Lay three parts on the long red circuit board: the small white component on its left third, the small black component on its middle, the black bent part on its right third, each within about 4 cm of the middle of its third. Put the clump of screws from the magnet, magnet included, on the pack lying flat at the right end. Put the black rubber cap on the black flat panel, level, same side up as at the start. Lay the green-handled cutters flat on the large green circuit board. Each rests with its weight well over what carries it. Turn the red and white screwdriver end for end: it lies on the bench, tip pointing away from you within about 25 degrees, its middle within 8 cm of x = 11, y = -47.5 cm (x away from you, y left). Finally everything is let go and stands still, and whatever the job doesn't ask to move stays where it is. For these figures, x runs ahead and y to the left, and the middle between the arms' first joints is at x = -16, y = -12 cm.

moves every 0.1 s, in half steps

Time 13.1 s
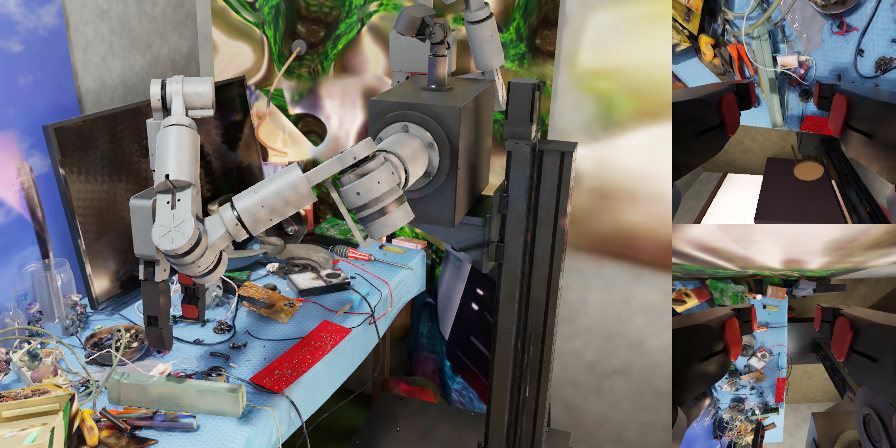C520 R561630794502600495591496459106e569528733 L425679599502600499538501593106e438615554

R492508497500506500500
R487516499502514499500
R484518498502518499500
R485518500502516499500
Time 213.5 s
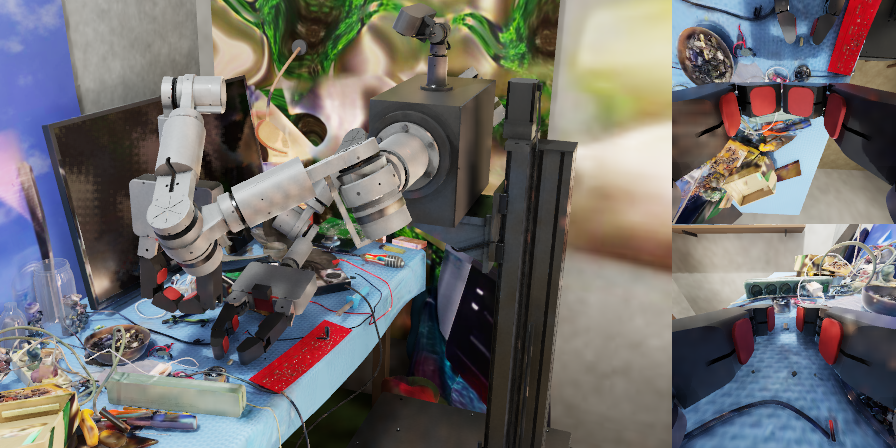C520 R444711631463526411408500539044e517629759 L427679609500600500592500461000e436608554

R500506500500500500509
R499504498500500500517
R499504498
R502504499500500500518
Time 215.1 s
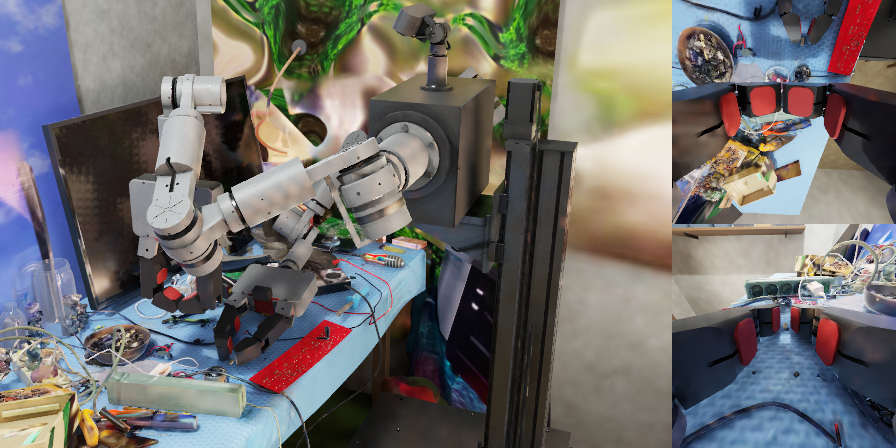C520 R445711630463525411408500538045e517630757 L427679609500600500592500461000e437608554

R500500500500500500516
hold
R500500500500500500505
R499500498500500500521
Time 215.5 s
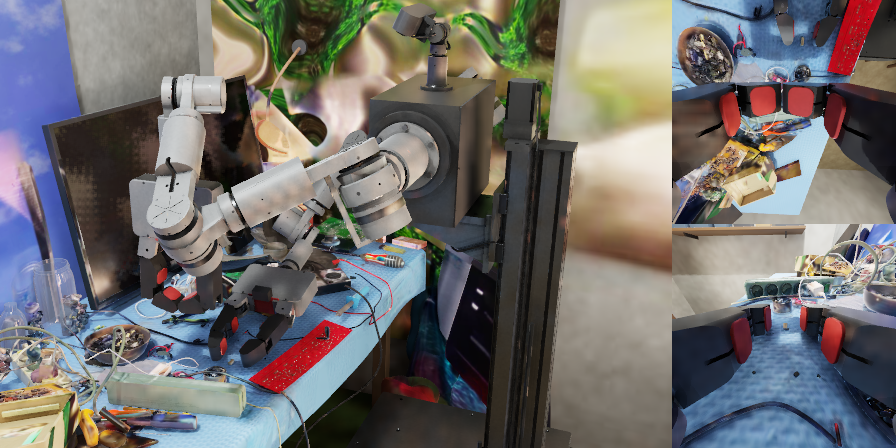C520 R445711630463525411408500538061e517630758 L427679609500600500592500461000e437608554

hold
R500500500500500500508
R501500502500500500509
hold
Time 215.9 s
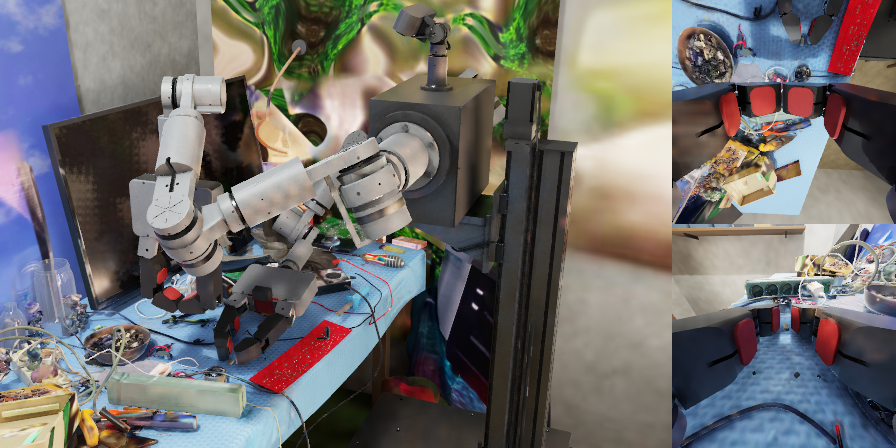C520 R445711630463525410408500538045e517630757 L427679609500600500592500461000e437608554

R500500500500500500519
hold
R498500501500500500507
R498500501500500500516
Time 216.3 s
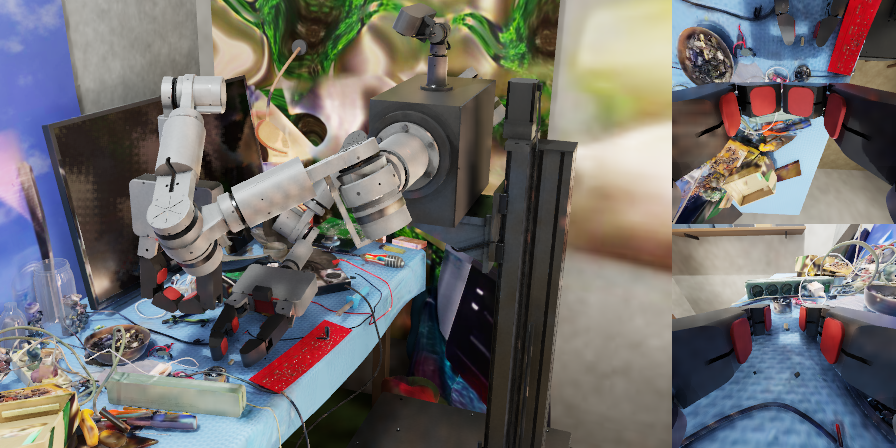C520 R445711630463525410408501538047e517630757 L427679609500600500592500461000e437608554

hold
R500500500500500500517
hold
hold
